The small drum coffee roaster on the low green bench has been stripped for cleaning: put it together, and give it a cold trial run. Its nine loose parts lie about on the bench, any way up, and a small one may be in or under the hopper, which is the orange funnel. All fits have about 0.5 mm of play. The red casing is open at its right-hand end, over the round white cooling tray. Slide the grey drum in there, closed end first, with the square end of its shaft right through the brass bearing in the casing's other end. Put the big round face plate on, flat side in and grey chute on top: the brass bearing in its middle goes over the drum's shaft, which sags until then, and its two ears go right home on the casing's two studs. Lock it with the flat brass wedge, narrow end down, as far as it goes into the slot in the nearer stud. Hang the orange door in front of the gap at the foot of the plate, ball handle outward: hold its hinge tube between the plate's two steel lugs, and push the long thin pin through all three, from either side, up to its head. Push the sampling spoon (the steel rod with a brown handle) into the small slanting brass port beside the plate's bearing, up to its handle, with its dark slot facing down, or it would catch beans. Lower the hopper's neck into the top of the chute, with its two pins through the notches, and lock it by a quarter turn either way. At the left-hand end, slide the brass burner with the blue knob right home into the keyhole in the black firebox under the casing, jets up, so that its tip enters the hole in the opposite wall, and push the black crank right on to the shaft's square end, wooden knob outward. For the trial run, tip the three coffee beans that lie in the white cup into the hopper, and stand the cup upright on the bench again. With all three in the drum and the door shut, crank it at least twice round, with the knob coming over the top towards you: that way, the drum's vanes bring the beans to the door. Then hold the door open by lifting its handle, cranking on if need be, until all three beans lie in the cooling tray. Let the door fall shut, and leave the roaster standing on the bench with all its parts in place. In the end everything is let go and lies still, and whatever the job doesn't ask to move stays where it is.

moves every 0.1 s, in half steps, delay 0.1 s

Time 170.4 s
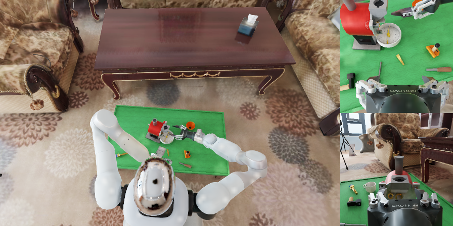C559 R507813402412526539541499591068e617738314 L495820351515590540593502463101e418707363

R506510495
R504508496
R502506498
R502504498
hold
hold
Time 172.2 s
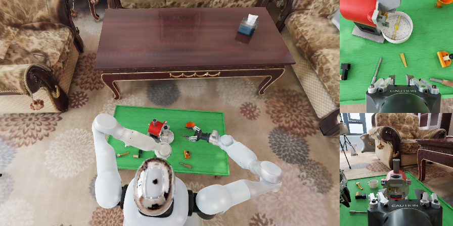C559 R531803394412527539540500592068e626731296 L498831362505597523599498487026e415721364

R561462490 L507530531486480501500
R557464490 L509528533486480501500
R552468493 L509528531486482501500e501554494
R544472496 L509524529488484501500e499562490
R530480501 L504520520490486499500
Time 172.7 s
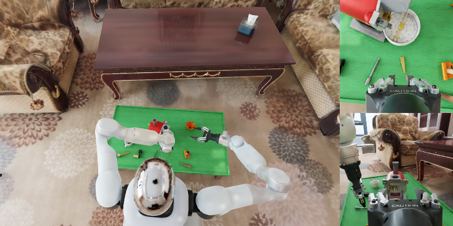C559 R545796390412527539540500592068e629727287 L501838368501599511600499502026e415734363

R524484502 L504516520492488499500
R520484500 L506516518492488501500
R518486502 L508516517492490501500e505542491
R514486503 L505512514494492501500e501548488
R512488503 L501512510494492501500
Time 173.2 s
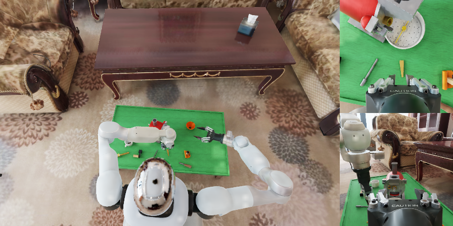C559 R550793389412527539540500592068e629726284 L502842373500600504599500512026e416742362

R508490503 L501510512496492500500
R504492504 L503510512494492501500
R502494504 L503510510494494501500e505530491
R500494504 L501506510e501532490
R500494504 L502504502
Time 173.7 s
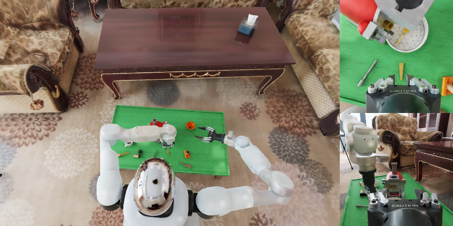C559 R551793389412527539540500591068e630725283 L503844375499600500599501517026e417748360

R500494504
R500494504
R500496502
hold
hold
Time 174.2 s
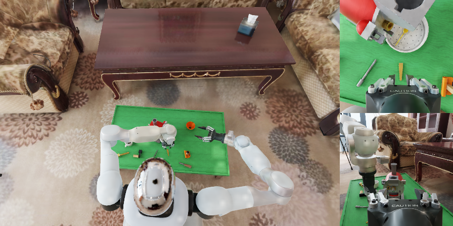C559 R551792389412527539541500591068e630725283 L503844375499600500598501518026e417750360

hold
L499524506
L499544512
L499538506
L499532506498500500500e501530488
L501532508e501534486
L498534504498500498500
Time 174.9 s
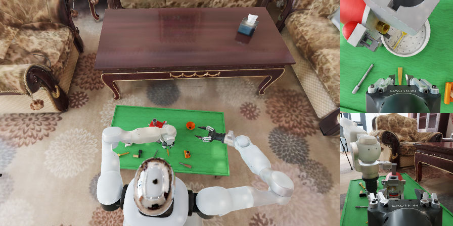C559 R551792389412527539541500591068e630725283 L503852378499600500599501517026e419754359

L502526504
L502522504
L500520500
L498514500
L500512500
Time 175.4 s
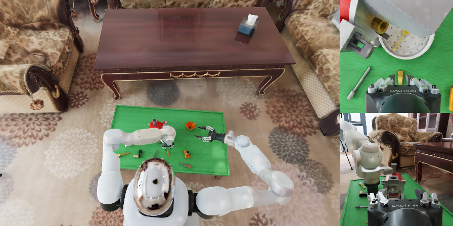C559 R551792389412527539541500591069e630725283 L503858378500600499599500517026e419758357

L502514500e501518492
L500518498e503520492
L500516496
L500508500
hold
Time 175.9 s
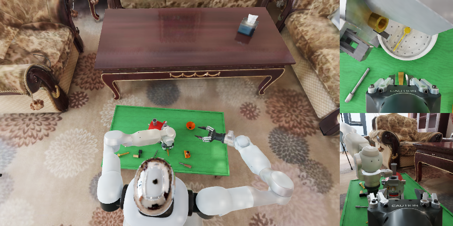C559 R551792389412527539541500591069e630725283 L503861378500600499599500517026e420761356

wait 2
L502504500502502500491
L502508500502502502491
L502506496500502500476
L502502498500500500481
L498502498500500500489
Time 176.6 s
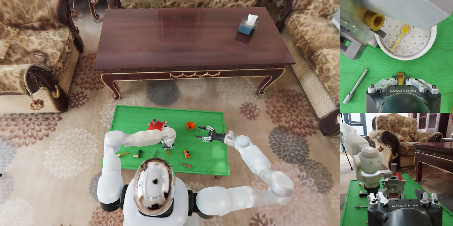C559 R551792389412527539541500591069e630725283 L503862378500600500599500516012e420761356

L498502498500500500489
L498502498500500500489
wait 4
L498476500
L498452500
L497426508506502499490
L495418511512502497490
L475414513522506496490
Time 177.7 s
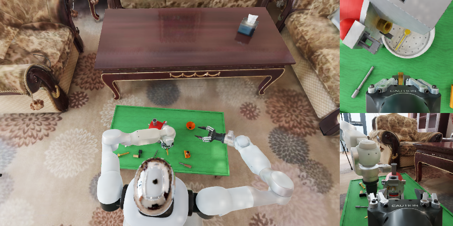C559 R551792389412527539541500591069e630725283 L501853378499600502599500515012e416757356

L458408518532512495490
L447404517536514496490
L449404513536514496490
L453408513538514494490e426428483
L453412513538514494490e428426479
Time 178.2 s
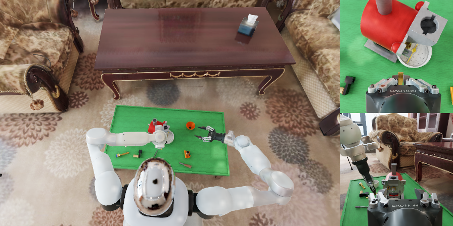C559 R551792389412527539541500591069e630725283 L489832383503595530600494506012e398746353

L459416512538516496490
L467422509536514496490
L477432508536514496490
L481438510536514494490
L487446507536514494490e463474472
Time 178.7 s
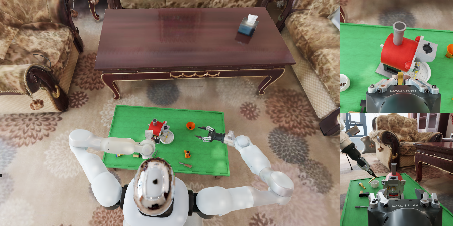C559 R551792389412527539541500591069e630725283 L479813388511580559599492492012e383735346

L491450507536512496490e472478477
L497456506536512496490
L499462508536512496490
L505472506534512497490
L511476505534512497490
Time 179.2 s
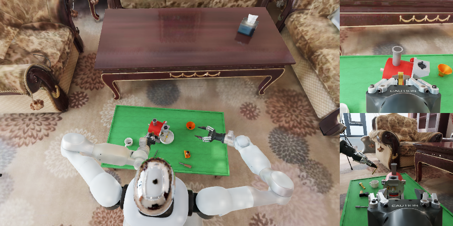C559 R551792389412527539541500591069e630725283 L477802391521556580598493479012e376733340

L519484506534512497490
L521492508534512497490
L529500509536512498490e512560497
L533504511536510498490e518572494
L535510511534508497490
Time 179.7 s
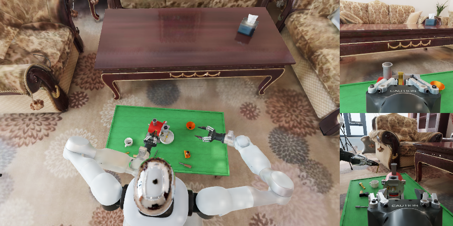C559 R551792389412527539541500591069e630725283 L483797392533526591594499466012e377742339

L536504515534508497490
L519506510520506500490e509544485
L515508509516504500490e500546476
L517502510520504498490
L517508510516504498490
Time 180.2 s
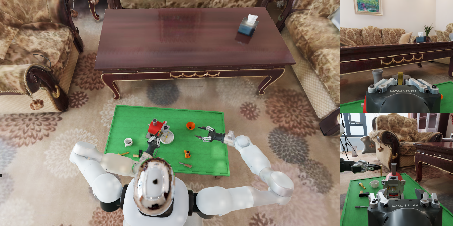C559 R551792389412527539541500591069e630725283 L490799393540505592591505460012e380755336

L505508510508500499490e500530480
L501510506e493530473
L499510506
L501508508
L503506506
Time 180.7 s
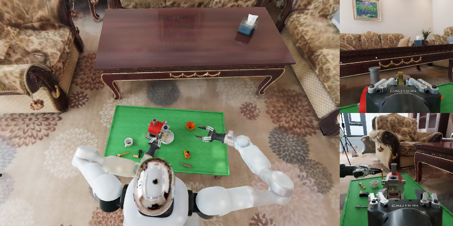C559 R551792389412527539541500591069e630725283 L491803394541501591591507460012e381761333

L504504504e494520479
L502498504e492516479
L497496506
L501492508
L501492508
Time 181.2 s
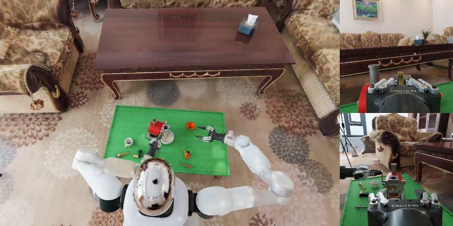C559 R551792389412527539541500591069e630725283 L492804394541501591591507459012e381764330

L501492506
L502494504
L500496502
L500496502
hold
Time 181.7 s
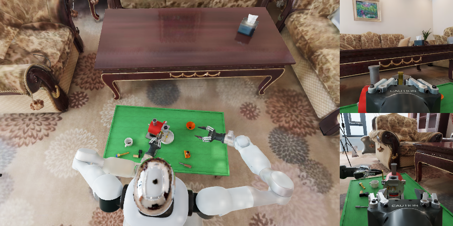C559 R551792389412527539541500591069e630725283 L492804394540500591591507460012e381764330

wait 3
L500506500500502498490
L500512502498502498490
L498518502
L498516500e492510485
L500516498e492512481
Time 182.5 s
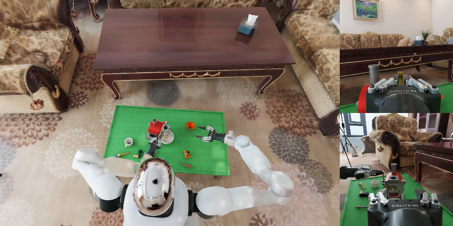C559 R551792389412527539541500591069e630725283 L492805395541500591591506459012e381764330

L498512498
L498512500
L500506500
L500504500
L500504498
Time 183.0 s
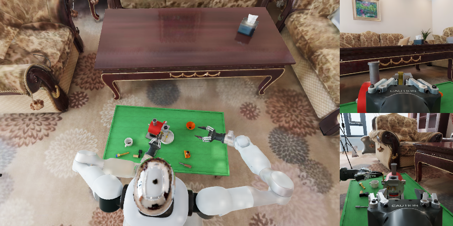C559 R551792389412527539541500591069e630725283 L492807395541500591591506459012e380766328

L500504498
L500504500
L500504500
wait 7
L500504498
L500506498
L500506498
hold
hold
hold
L500508500
L500516500500502500490
L498518500
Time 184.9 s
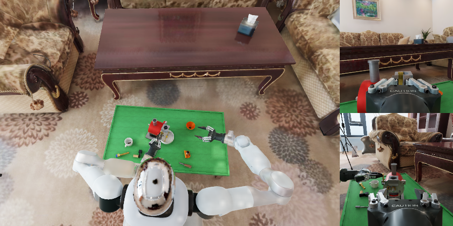C559 R551792389412527539541500591069e630725283 L492809395541501591591506459012e381767328

L496514500
L498514500502502500490e498516482
L500516500e498518480
L498516502
L498512502
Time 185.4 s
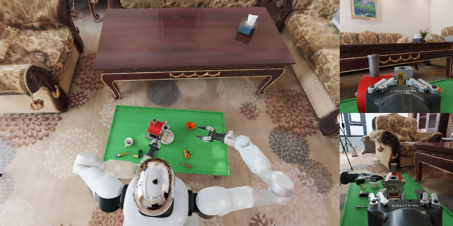C559 R551792389412527539541500591069e630725283 L491813395543500590590506457013e380769325

L500510502
L500510502
L500508500e501510492
L500508500e501508492
L500508500
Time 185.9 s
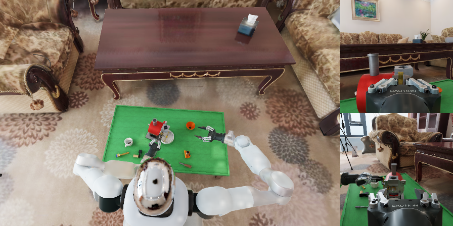C559 R551792389412527539541500591069e630725283 L491813395543499590590505458012e381770325

L500508500
L500508500
L500508500
L500508500
L500508500
L500508500
L500508500
L500508500
L500508500
L500504500500500502514
L500500500500500502514
L500500500500500502512
hold
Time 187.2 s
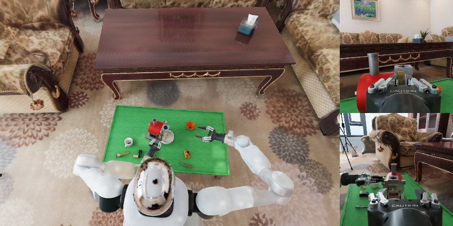C559 R551792389412527539541500591069e630725283 L492814395543500590590506457023e380770324

L493484491
L488470477
L483460468
L482458466e469488469
L485466471e473492469
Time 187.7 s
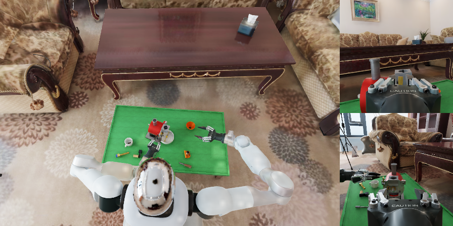C559 R551792389412527539541500591069e630725283 L489808390543500590590507457025e377768322

L488472477
L493482489
L496490498
L498496502
L496498502
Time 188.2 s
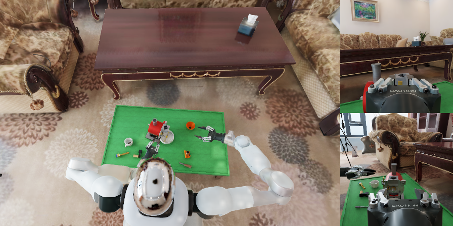C559 R551792389412527539541500591069e630725283 L488804386543500590590506457025e374766318

L496498504
L496498504
L496498502
L496498502
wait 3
R503514508501500490460
R504528516502498482460
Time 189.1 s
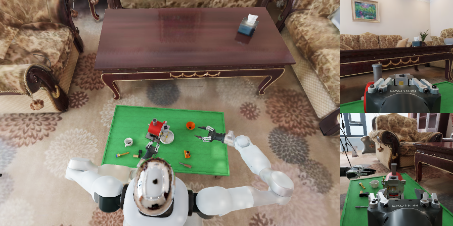C559 R551792389412528539541499591064e630725283 L487804386543500590590506457025e373766318

R502540524503498472460
R503550530505498465480
R503550530506496463491
R501552530506496463500
R501552530504498463500
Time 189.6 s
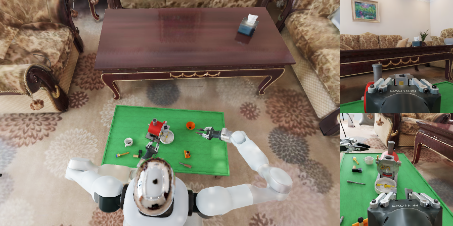C559 R553805396423550539537484592021e629725288 L487804386543500590590506458025e373766318

R501554528504498463500
R501554528504496463500
R501554528504496463500
R501554530504496463500e488516537
R499554528504496463500e486518540
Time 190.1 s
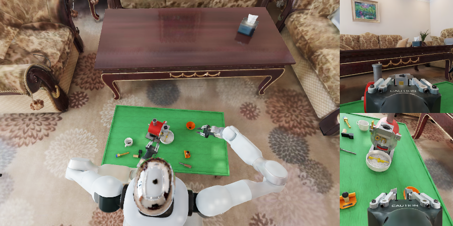C559 R555819403443572541527469591021e626725296 L487804386543500590590506458025e373766318

R499550528505496465500
R496544524505496469500
R500534518504498478500
R499528512502498482500
R501524512502498482500
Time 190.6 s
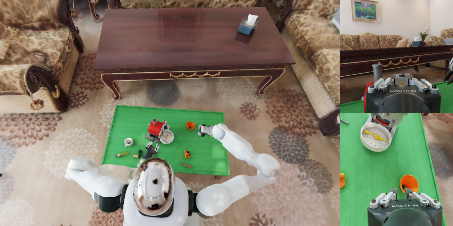C559 R556830410463583543515460590021e623727306 L487804386543500590590506457025e373766318

R499522512503498486500
R499518508501498488500
R503516508501500490500
R501514508501500490500
R503514508501500490500
